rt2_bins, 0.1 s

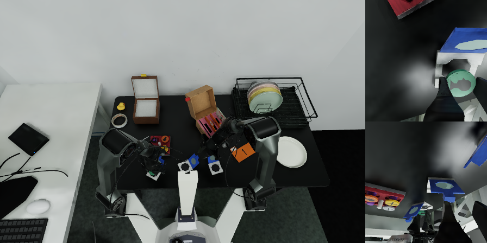R 218 -97 98, -22 51 -83, -91 -42 -2, 29. L 162 160 38, -12 7 -99, -49 -87 0, 38. Camera -167 10 1078, 51 -2 -86, -5 -100 -1

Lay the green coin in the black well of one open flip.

0 128 128 128 128 128 128 178 128 128 126 128 129 126 171
